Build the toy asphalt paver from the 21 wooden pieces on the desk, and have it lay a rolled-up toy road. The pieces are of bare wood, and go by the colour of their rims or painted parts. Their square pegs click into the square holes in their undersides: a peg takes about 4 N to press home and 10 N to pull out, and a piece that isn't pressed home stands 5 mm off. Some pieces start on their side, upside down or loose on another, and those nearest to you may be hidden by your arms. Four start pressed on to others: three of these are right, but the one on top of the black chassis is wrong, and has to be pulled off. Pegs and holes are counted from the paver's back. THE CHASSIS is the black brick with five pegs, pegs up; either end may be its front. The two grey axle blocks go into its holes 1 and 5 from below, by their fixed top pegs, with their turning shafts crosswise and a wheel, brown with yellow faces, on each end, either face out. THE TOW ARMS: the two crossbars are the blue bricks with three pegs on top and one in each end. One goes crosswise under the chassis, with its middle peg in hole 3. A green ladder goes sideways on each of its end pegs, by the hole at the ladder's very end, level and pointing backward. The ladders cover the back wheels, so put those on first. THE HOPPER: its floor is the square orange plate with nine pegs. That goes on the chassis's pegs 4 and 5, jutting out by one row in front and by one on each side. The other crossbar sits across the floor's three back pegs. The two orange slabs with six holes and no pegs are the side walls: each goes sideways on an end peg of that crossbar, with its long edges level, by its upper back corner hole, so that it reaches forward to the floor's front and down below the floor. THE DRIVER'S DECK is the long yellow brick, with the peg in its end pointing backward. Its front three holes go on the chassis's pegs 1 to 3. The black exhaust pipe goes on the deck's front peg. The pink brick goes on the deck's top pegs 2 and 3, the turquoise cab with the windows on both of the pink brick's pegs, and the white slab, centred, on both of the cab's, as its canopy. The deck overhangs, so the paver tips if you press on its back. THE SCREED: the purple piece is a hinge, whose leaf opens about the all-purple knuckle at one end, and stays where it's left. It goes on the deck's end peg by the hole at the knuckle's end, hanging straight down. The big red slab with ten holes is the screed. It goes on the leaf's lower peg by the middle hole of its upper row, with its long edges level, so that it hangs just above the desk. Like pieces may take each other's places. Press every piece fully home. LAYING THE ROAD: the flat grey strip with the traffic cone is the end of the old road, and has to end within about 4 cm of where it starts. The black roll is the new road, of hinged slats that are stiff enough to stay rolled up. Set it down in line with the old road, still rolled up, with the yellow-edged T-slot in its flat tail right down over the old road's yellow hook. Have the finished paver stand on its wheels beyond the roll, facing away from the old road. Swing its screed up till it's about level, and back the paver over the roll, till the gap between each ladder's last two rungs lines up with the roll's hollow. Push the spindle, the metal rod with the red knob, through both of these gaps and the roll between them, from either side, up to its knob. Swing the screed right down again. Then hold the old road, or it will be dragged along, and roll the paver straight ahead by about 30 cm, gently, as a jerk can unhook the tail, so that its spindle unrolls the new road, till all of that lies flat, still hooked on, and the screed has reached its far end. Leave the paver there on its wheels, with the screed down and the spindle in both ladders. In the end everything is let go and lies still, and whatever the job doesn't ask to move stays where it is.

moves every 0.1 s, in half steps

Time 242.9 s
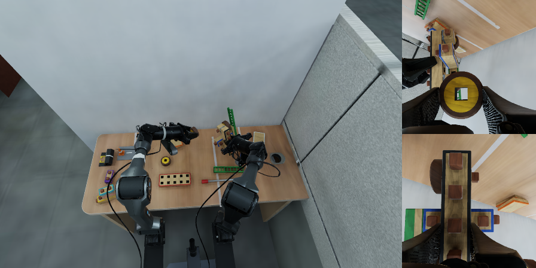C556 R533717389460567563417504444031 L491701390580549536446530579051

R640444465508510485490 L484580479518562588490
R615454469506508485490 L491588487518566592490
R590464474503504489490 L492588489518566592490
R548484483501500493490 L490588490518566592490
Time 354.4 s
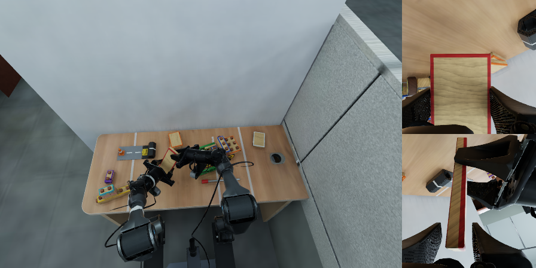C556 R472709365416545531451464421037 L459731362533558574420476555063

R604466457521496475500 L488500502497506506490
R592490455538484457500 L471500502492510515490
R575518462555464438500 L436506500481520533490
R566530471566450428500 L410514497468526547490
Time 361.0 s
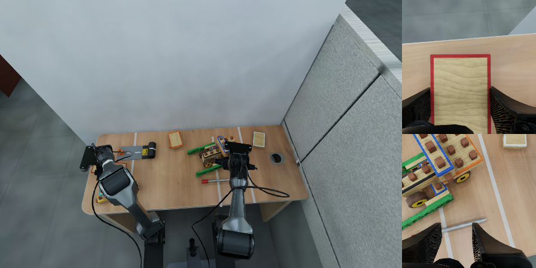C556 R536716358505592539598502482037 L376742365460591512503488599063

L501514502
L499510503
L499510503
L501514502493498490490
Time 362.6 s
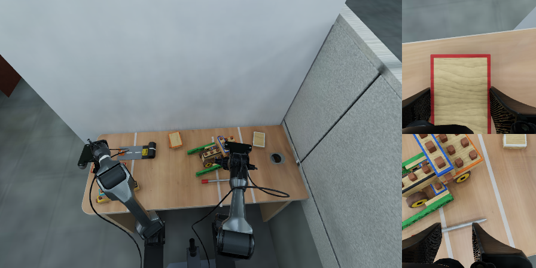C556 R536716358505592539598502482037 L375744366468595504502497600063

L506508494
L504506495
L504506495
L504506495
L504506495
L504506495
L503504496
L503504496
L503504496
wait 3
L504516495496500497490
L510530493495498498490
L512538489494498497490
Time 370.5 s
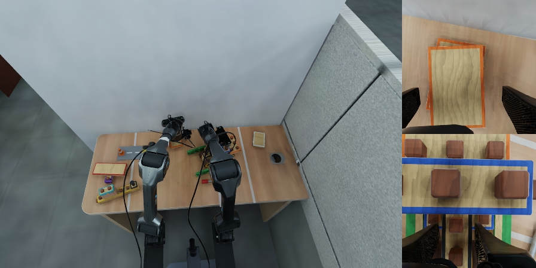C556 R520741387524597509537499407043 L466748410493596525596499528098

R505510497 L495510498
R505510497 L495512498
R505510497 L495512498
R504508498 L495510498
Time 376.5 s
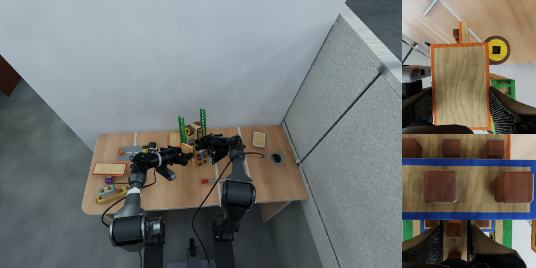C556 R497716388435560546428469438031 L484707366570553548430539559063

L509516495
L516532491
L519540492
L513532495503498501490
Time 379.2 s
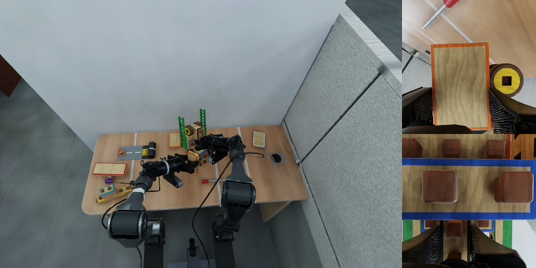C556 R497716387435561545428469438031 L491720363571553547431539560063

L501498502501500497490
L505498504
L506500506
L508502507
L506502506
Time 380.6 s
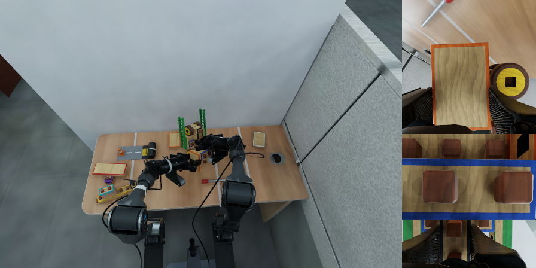C556 R497716387434560545428469437031 L493720365571553547431540560063

R460488467490488515490 L505500509
R460488467490486515490 L504500507
R468492474492490511490 L503500505
R475494479493492508490 L503500505
R480494484495494507490 L502500504500500500490
R484496488497496506490 L502500504
R488498491496496505490
R493498495497498504490 L501500502
R496500497498500501490 L499500503502500499490
R501502502500500500490
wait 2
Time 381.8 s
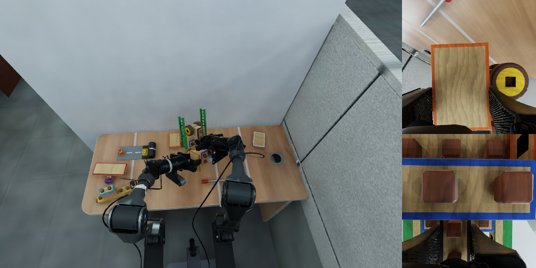C556 R497716388435561546428469438031 L493721365571552547431539561063

hold
hold
hold
L499498498500498500537
L499498498500498500537
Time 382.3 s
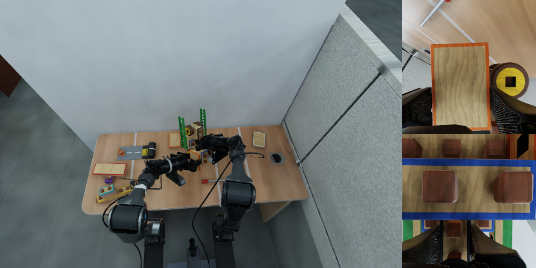C556 R497716387434560545428469437031 L493720366571552547431539561078

L499500498500500500530
L499500498500500500510
R502502504
R502500504
R502500504
R504500503
R504500503
L483488489
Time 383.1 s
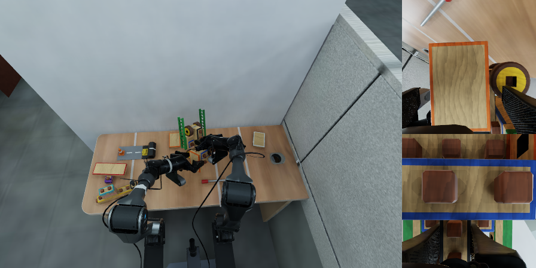C556 R497716387434560544429469437031 L493720365571552547431540560098

L465476478
L449474473509516516500
L444480473518534533500
R518492504500502500490 L463488482516530530500
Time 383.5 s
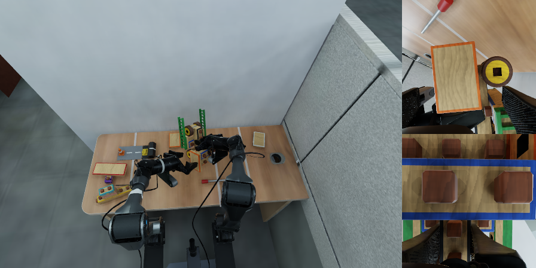C556 R497716387434560545429469437031 L485717362570556545432531567098

R534484504502504499490 L482492492511520519500
R566470508 L490510510520534532500
R590462506503504496490 L487522530533556553500
R583464503 L477536546543576570500
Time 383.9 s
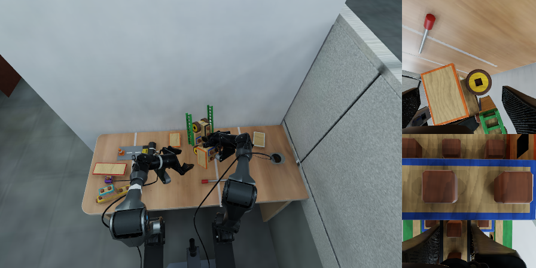C556 R508711390436560549426471439031 L482718365566564539443509582098

R570472499498502496490 L473544551546584575500
R537488493 L469548556543588575500
R516496491 L466548559543592575500
R502502492 L464548567542594573500
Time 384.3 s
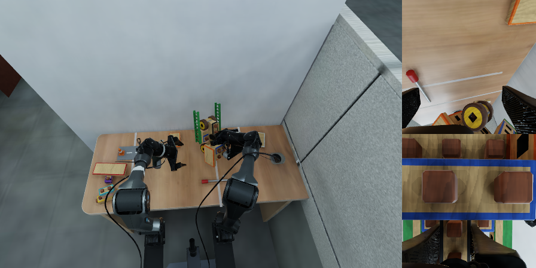C556 R514708390437560549425472439031 L477725375552581528491473596098

R499502494 L461548571539596572500
R502502495 L460546577536596571500
R502502495 L458546582534598570500
R500500496 L458542586531598570500
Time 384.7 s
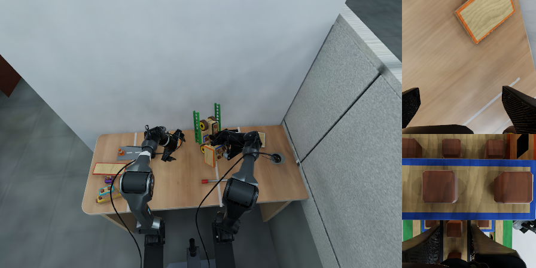C556 R514708389437561548426471439031 L470733387532592522551463578098

L458540591529600571500
L460536594527600570500
L463534600525600571500
L470526587519586560500
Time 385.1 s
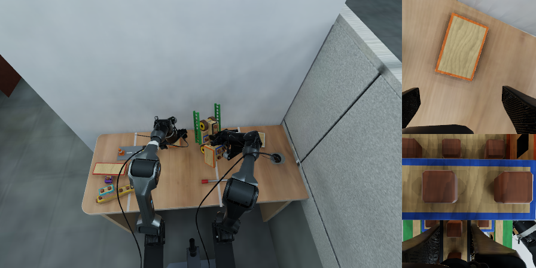C556 R514708389437561548426471439031 L465738400513597523589479540098

L477518574514570551500
L487508548510542531500
L495500528507522517500
L499498514504510507500
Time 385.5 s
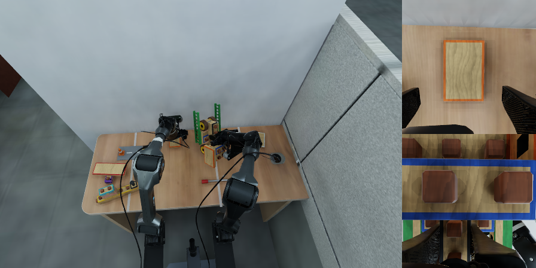C556 R514708389437561548426471439031 L463741408500597525599497512098

L500496513505506504500
L502496512505504504500
L501498511504504503500
L503498510
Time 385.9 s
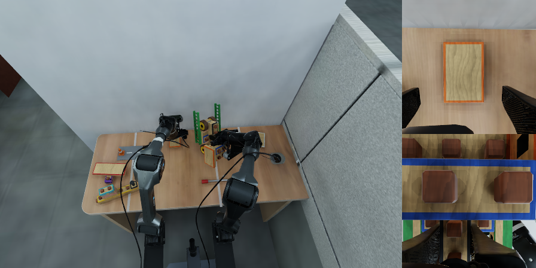C556 R514708389437561548426471439031 L463741408500597526599498510098

L502498508
L501498506
L502498504
hold
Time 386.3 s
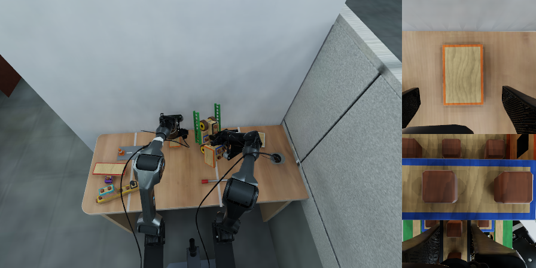C556 R514708389437561548426471439031 L463741409500596527600498509098

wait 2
L499512503
L500524504
L500544509498502501500
L499562510
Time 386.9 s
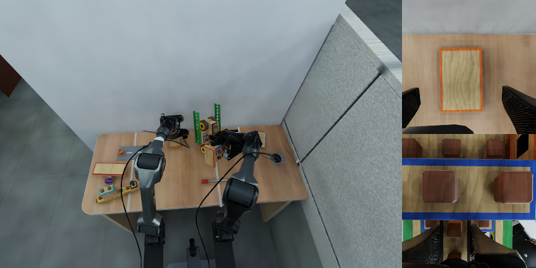C556 R514708389437561548426471439031 L463744411500596528600498509098

L498562508
L496554505
L496534500
L495518496
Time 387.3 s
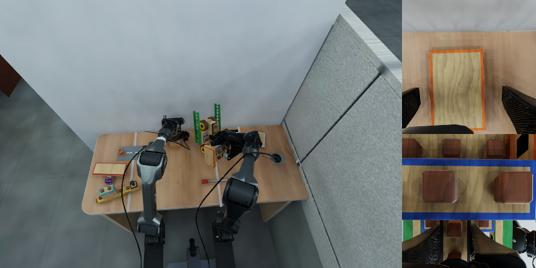C556 R514708389437561548426471439031 L464751413500596527600498508098

L494510494
L493508492
L493508492
L495508491
L493506492
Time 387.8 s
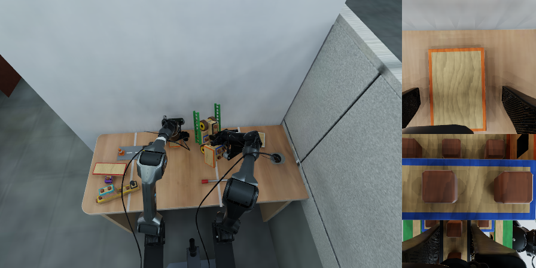C556 R514708389437561548426471439031 L464752412500596527600498508098

L495504496
hold
hold
hold
L500500500500500500460
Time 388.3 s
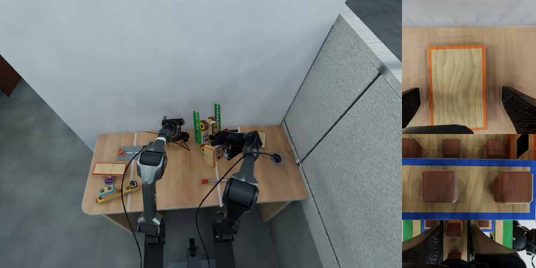C556 R514708389437561548426471439031 L464752412500597526600498508091

L500500500500500500460
L500500500500500500460
L500500500500500500460
L500500500500500500460
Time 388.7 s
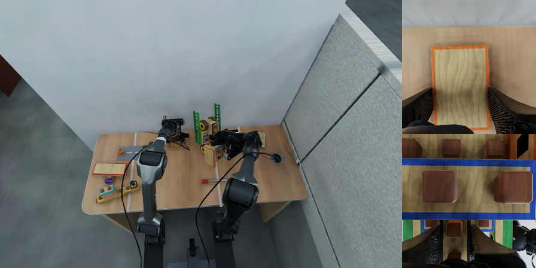C556 R514708389437561548426471439031 L463752412500597526600498508063

L500500500500500500460
L500500500500500500460
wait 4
R503502501512488489490 L500476500
R504504500523476479490 L499454498
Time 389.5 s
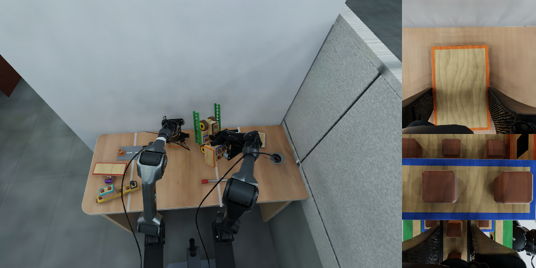C556 R514708389437561548427474437031 L463752412500597526600498508063

R507508501544452460490 L518418483507504483490
R510514501557436446490 L539386472516506466490
R512518500566426437490 L538408477515506469490
R513520502567424434490 L527448487507504480490
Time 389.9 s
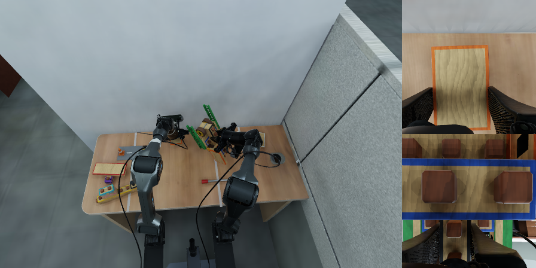C556 R516709390438563546445508417031 L466739409511595530599487505063

R513518502568422433490 L512482498502502492490
R511518503570422432490 L508494498
R511518503570420432490 L505494497
R512518505571422430490 L505494497
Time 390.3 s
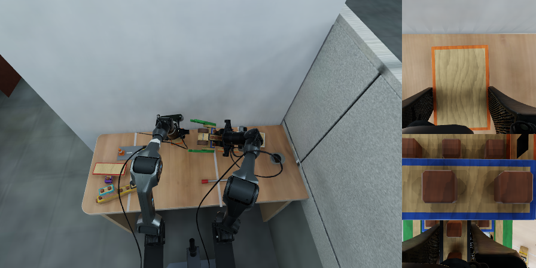C556 R518711389441568544500555417031 L467738408513594531599485504063

R513518507571422430490 L505494497
R514516508573422429490 L504492500
R515516508575422429490 L526458481509504479490
R515516506575420429490 L548424463517508459490
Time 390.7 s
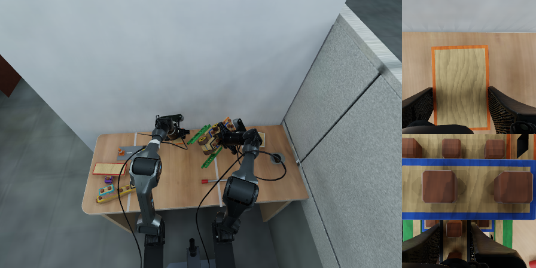C556 R520713391446570546552572454031 L469735406519593532598479503063

R514516504575420428490 L565398451523512442490
R513514507575422428490 L572386452527512437490
R513512507565436440490 L574386451527514437490
R511508508553448451490 L573388449527514437490
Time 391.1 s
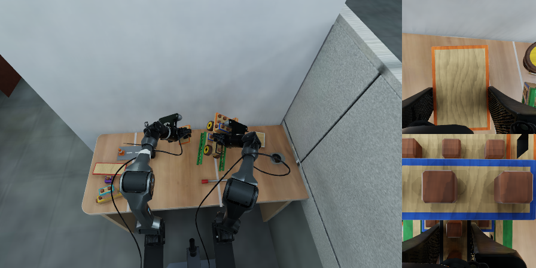C556 R521715391449570550583556507031 L480717397551575542585447492063

R506504506534470470490 L572388447526514436490
R503500505520484482490 L574386444525516437490
R505498504510496493490 L580394445523516437490
R503498505506500494490 L586400449522516440490
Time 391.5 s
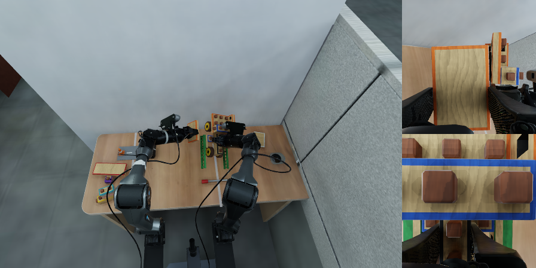C556 R521716391449569551585548520031 L491700390575547547562424478063

R503498505506500494490 L580446470515512460490
R503498505506500494490 L577484490508510477490
R505500504505500497490 L549504498502506492490
L525512505
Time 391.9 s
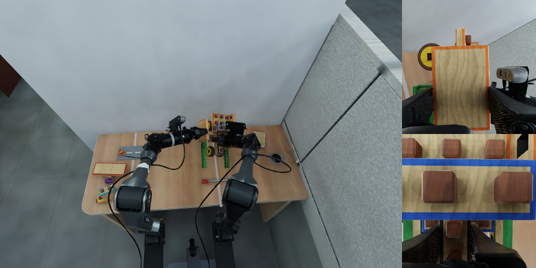C556 R521715391450569552586546521031 L501695387582533546550418471063

L509512504
L506510503
L505510502
L505510502
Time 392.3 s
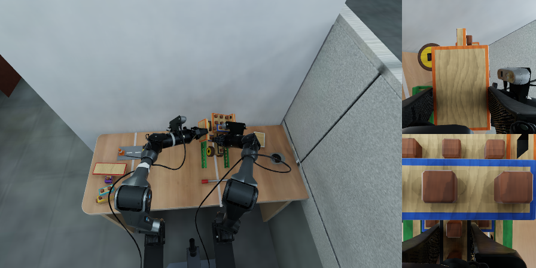C556 R521715391450569553586546522031 L501696387582534546550418471063

L505508502
L504504500
hold
hold
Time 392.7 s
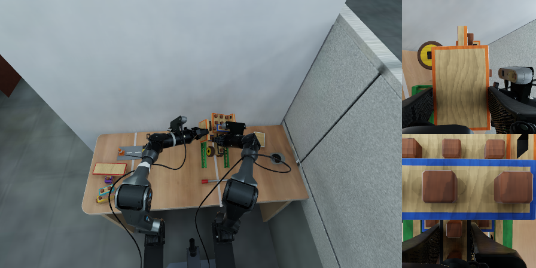C556 R521715391450569553586546522031 L502696387582534546550418471063

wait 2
L505496513
L511492524
L516486537
L517482539503500501490
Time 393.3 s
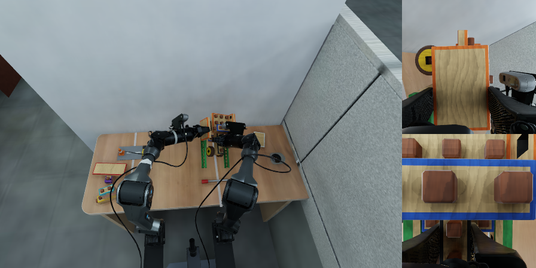C556 R521715391450569553586546522031 L504696391582534545549417472063

L515482535
L511486528
L509488525
L505490518
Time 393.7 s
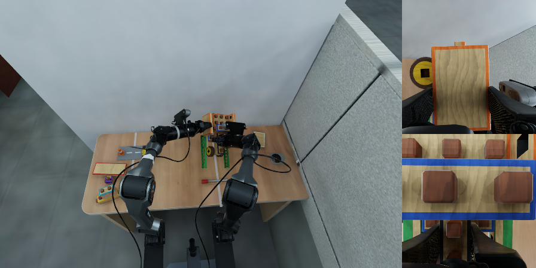C556 R521715391450569553586546522031 L506695396583534545549418472063

L506492515
L509494513504502503490
L510494515
L512494514
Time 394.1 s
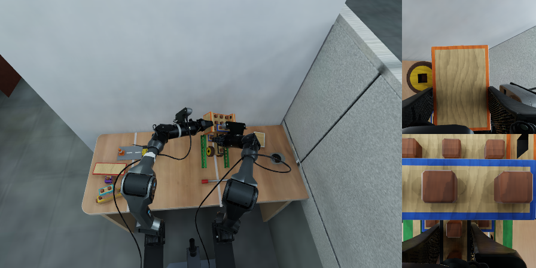C556 R521715391450569553586546522031 L508695398583534545549418471063

L506494511
L504492507
L500492504
L500494504
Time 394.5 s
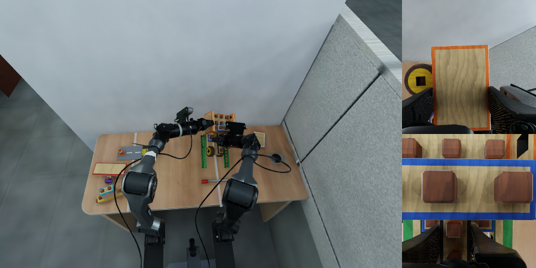C556 R521715391450569553586546522031 L508695398583534545549418471063

L499494503
L499494503
L499494503
L499496503
hold
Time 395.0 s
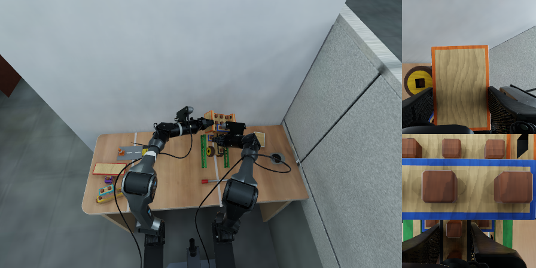C556 R521715391450569553586546522031 L508694399583534545550419470063

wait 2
L498500501
L496498500503498501490
L500500500
L503502501
L507502501
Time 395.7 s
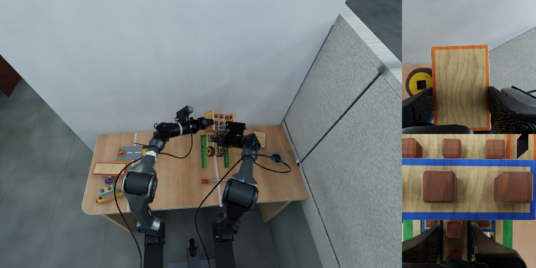C556 R521715391450569553586546522031 L508694399582534546551419470063

L511504499
L508504498
L508504498
L505504497
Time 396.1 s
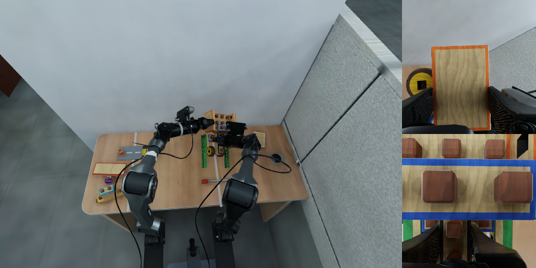C556 R522715392450569553586546521031 L509694399582534547551420469063

L505504497
L505504497
L505504497
L504504498
L503504496
L503504496
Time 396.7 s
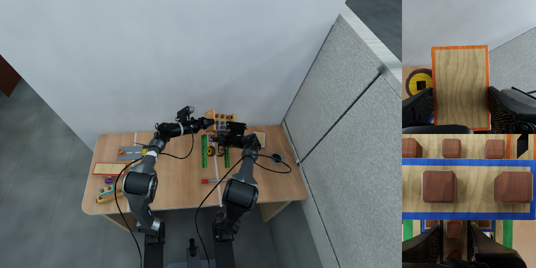C556 R522715392451569553586546521031 L509694400582533547551419469063

L503504496
L503504496
L501504497
L501504497
L501504497
L502504499
L502502499
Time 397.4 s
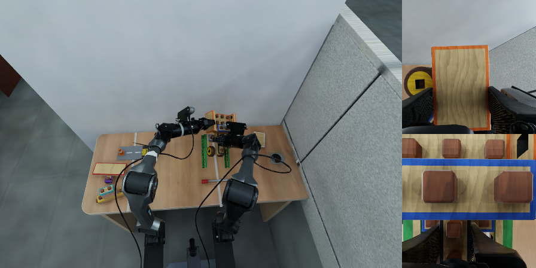C556 R522716392451569553586546521031 L510695399582534546550419470063

hold
L496496502
L496496502
L496496502
L496496502
L496496502
L496496502
L498496501
L498498501
R486492496501496502490 L510508497498502501490
R475486491500492504490 L523518492
R465480490501488506490 L527526490496504502490
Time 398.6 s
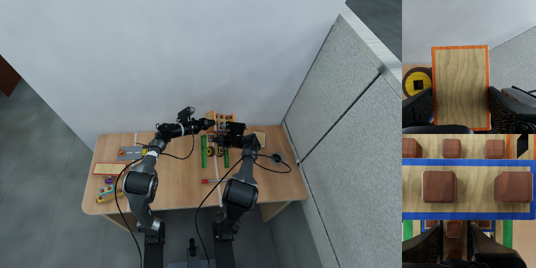C556 R521716391450569553586546521031 L510695399582534546551419470063

R454474486504484507490 L531532486496506502490
R456476485506482506490 L528530485494506501490
R458476486505482504490 L526530486494506501490
R458478486505482504490 L525530484495506503490
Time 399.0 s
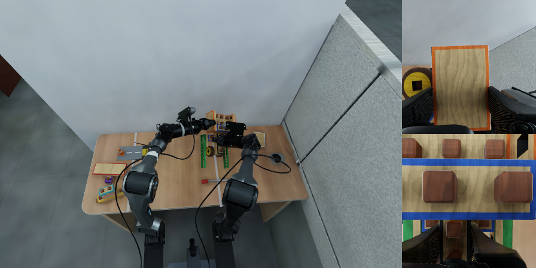C556 R521715391450568553586547520031 L510695399582533547550419470063

R458478486505482504490 L525530484495506503490
R458478486505482504490 L525530484495506503490
R469482489504486503490 L521524489496506502490
R477486492504490500490 L516518491
R484490495504492500490 L514516492496504502490
R488492495504492498490 L511512494
R492494498504494498490 L509510495498502501490
R497496499503496496490 L508506498
R503498501503498496490 L504504500
R505500502503500496490 L503500501499500498490
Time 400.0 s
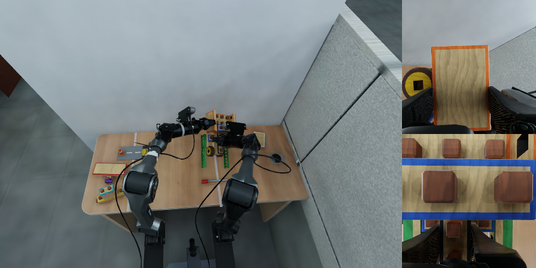C556 R521715391450569553586547520031 L510695400582534547551419469063

L504502500
L504504500
L504504500
L504504500
L504504500
L504504500
L504504500
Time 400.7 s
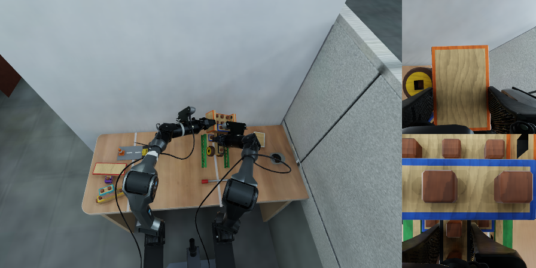C556 R522715392451569553586546520031 L510695400582534547551419469063

L504504500
L504504498
L502504499
hold
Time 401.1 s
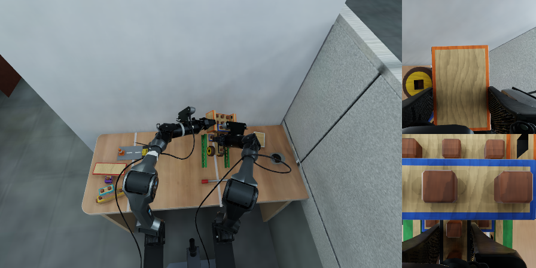C556 R522715392451569554587546520031 L510695400582533547550419470063

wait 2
R481492494501492502490 L515514494498502501490
R465484490501486506490 L527526490496504502490
R450476484502482508490 L534534484496506505490
R434468479504476511490 L538542477494510506490
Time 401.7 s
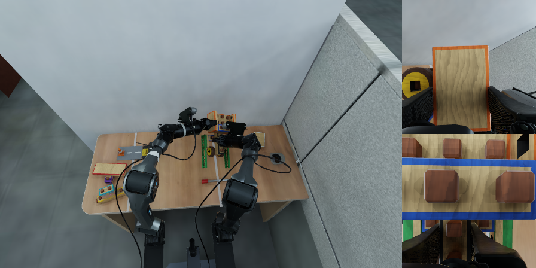C556 R522716391451569553587546521031 L512696400582533547550419470063

R439468481504478511490 L531540478494508506490
R439470481503478510490 L529538478494510506490
R439470481503478510490 L529538478494510506490
R438470482503478510490 L527536478494510506490
